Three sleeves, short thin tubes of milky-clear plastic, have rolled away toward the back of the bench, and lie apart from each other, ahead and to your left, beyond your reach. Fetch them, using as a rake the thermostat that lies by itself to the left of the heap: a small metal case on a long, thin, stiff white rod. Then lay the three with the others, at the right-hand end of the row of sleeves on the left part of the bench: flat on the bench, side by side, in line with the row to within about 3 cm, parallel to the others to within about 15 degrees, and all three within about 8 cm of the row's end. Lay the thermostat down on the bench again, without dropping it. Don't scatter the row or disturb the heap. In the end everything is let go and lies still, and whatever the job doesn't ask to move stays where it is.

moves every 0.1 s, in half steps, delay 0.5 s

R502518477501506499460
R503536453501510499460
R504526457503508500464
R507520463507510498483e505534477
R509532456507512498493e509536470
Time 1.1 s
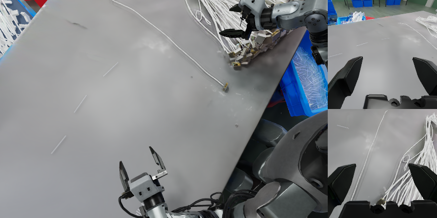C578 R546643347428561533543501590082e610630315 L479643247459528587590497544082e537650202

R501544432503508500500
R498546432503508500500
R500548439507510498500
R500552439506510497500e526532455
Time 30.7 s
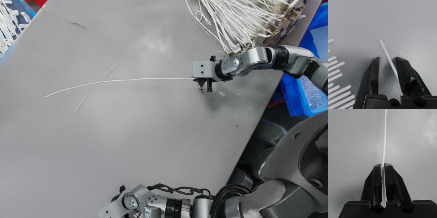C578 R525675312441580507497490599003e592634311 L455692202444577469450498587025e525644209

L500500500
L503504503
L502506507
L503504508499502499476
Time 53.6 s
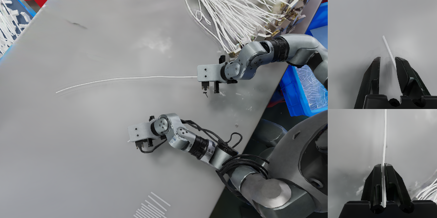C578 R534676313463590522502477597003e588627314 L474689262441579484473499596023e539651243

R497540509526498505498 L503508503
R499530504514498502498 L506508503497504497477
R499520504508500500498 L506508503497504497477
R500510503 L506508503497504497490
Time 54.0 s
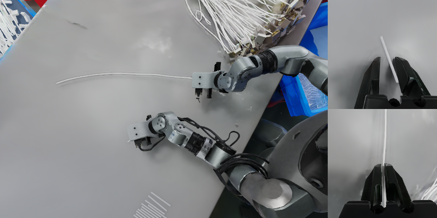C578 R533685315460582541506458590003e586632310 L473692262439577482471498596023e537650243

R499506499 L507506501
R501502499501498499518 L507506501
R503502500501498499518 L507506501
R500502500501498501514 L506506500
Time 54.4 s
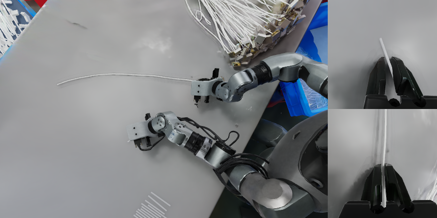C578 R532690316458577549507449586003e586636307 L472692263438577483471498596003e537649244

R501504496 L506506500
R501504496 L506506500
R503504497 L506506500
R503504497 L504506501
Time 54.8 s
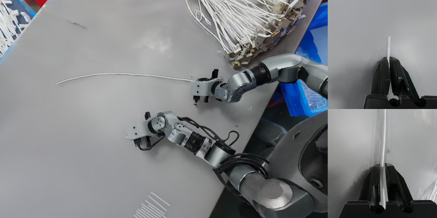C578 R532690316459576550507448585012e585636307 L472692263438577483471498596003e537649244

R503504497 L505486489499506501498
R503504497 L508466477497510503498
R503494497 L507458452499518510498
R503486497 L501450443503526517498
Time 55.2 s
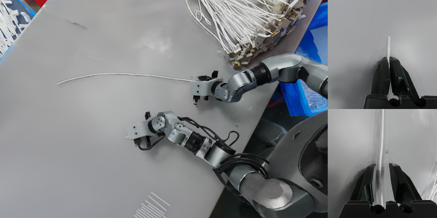C578 R532690316458575550507447585019e585636307 L472692263438577483471499596003e538650243

R501480499 L497452448506526520498
R497462503497500503500 L502450455506528520498
R495448506496500504500 L508454450506530517498
R492438503495498506500 L512458443505530515498
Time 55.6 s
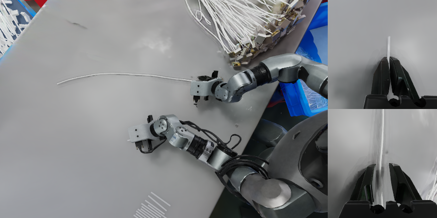C578 R532690316458575550507447585019e586636307 L474691258439577482475503597003e540652240

R492448503487496507500 L521460446507528513498
R493456502482494510500 L528464444507526510498
R490460499478494512500 L534464438507524510498
R487470496485496510500 L517468458507514510498
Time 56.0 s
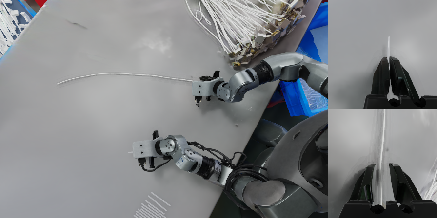C578 R533686316458577548505449586020e587634309 L477686244431572492492503600003e546658226

R486470498485496510500 L522472463507512507498e531492458
R487466499481494512500 L531474452507514504498e540484452
R489462503479494513500 L541476437503514503498
R487468499485496513500 L526476455503510506498
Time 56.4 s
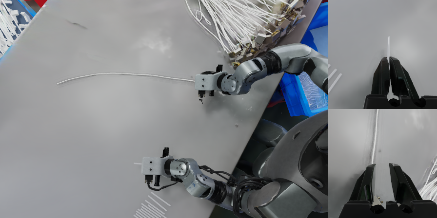C578 R534680316455580539503458591020e589631312 L484683235429570506512503599003e552658212

R486472503490498510500 L516472466503508508498
R486476503495500509500 L513476466503508508498
R489478509496502507500 L512476464502506507498
R489480509497502509500 L506476470502504507498
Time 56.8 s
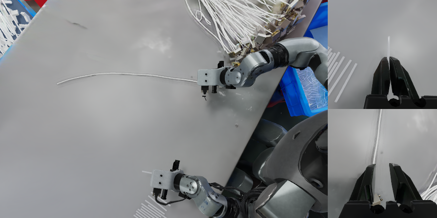C578 R534678315452583529501467594020e592628315 L490682229431571514521501598003e558656203

R489480509499500507500 L503476473502504507498
R489480509499500507500 L502478474502502507498e516472468
R490482510500502506500 L499480477500502508498
R490482510502502507500 L497480480500502508498
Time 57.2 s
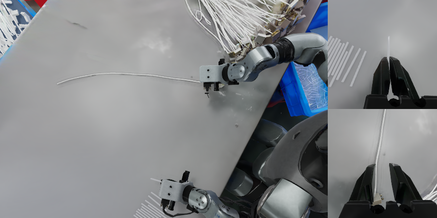C578 R533675314449583522499474597020e594626316 L497682223433572520529500596003e565652195

R489480509502502507500 L501484484502502507498
R489480509500502508500 L502486483500502506498
R490482510500502506500 L498484484500500506498
R488484510502502507500 L491484486499500507498
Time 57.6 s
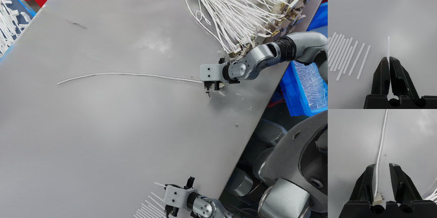C578 R533675314448583519498477597020e595625317 L499680219434571522532500595003e568648191

R490486510503504506500 L490484488499498507498
R490486513503504506500 L490484485497498509498
R492486512503504506500 L488486483496496507498
R493490507 L488486483496496507498
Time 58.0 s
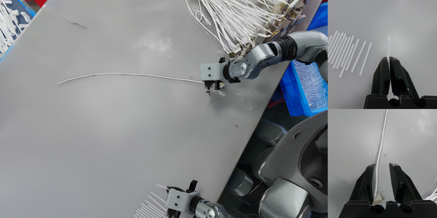C578 R533674314447583518498478598020e595625317 L501680219435572525534498594003e570646189

R495492506 L490488488497498506498
R496496504 L493492493
R497496503 L496496496
hold
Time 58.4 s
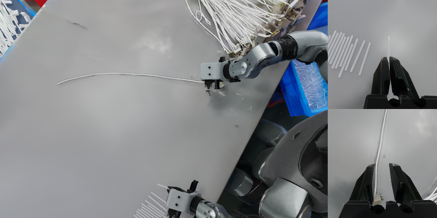C578 R533673314446582518499478597020e595625317 L501680219435571526535498594003e570645188

hold
hold
hold
L497510492497508497498
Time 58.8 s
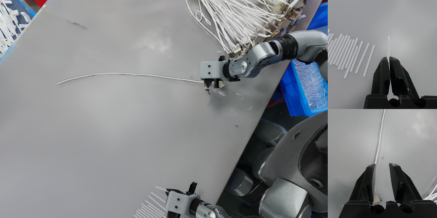C578 R532673315445582519500477597020e595625317 L500679217433570524534500594003e570645188

L494518486497514494498
L488532475494524489498
L486540474494530486498
L488550475494528486498
L494556483498524487498
L503552491498514490498
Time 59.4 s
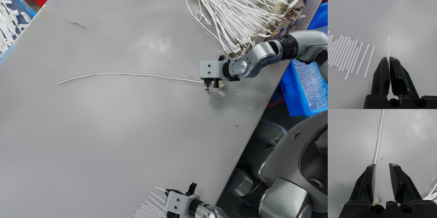C578 R532672315445581520500477597020e595624317 L499679216434571527538501593003e569643186

L503542500500508494498
L506530505
L507524504
L507516504
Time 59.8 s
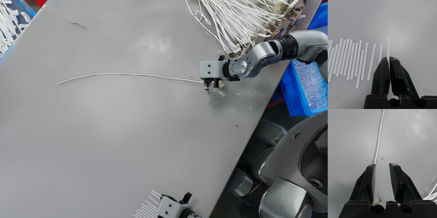C578 R532672315445581520500477597020e595624317 L496686211444575534552501585003e564640182

L506510505
L504508507501500499514
L504506507501500499507
L506508505
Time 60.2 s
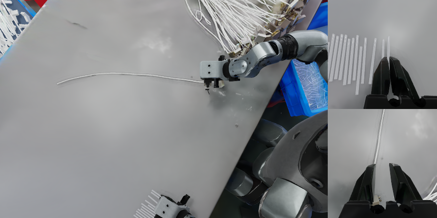C578 R532672315445581520500477597020e595624317 L496691211446576535555501584003e562640182

L507508504
L504506504
L503502503
hold
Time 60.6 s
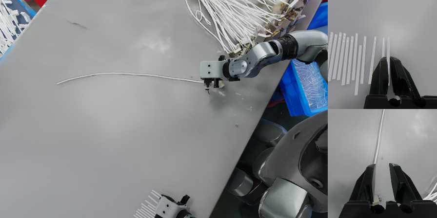C578 R532672315445581520500477597020e595624317 L496691211446576535555500584011e562641183

L501490501
L500478500
L504442501501500501540
L504408498503498506540
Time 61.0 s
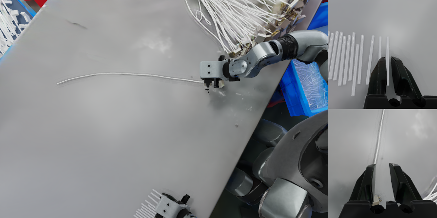C578 R532672315445581520500477597020e595624317 L497692211446576536555500583009e562641183

L506404503504500507539
L504414504503500508521
L500446503503500506509
L499470499
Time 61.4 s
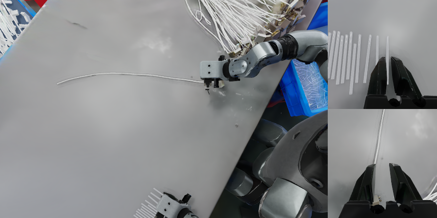C578 R532672315445581520500477597020e595624317 L498689212448577536556499583022e563639182

L496488496
L494490495
L496492496
L496492496
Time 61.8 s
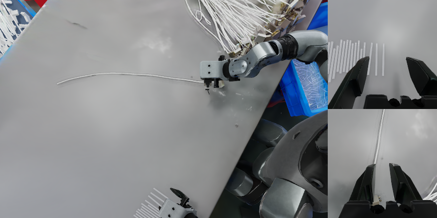C578 R532672315445581520500477597020e595624317 L500676213446575537556499583061e565636179

L497494497
L497496497
hold
hold
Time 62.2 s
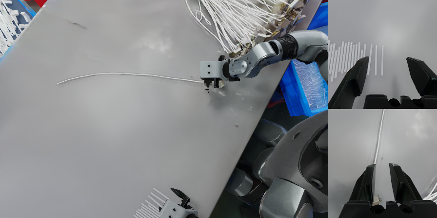C578 R532672315445581520500477597020e595624317 L500675212445575538556499583062e565635179

hold
hold
hold
hold
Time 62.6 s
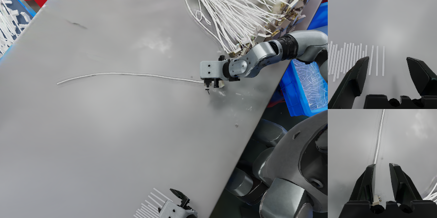C578 R532672315445581520500477597020e595624317 L499674212445574537556500583062e565635179

hold
hold
hold
hold
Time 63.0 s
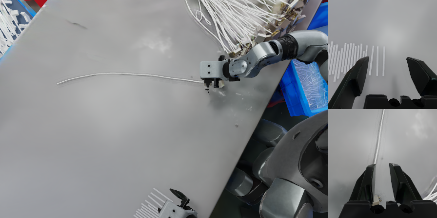C578 R532672315445581520500477597020e595624317 L499674212445574537556500583062e565635179

hold
hold
hold
hold
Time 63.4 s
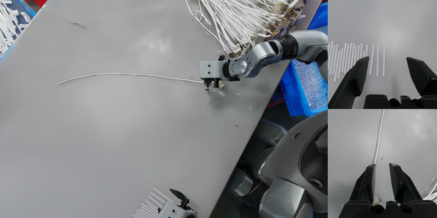C578 R532672315445581520500477597020e595624317 L499675212445574537555500583062e565635179

done
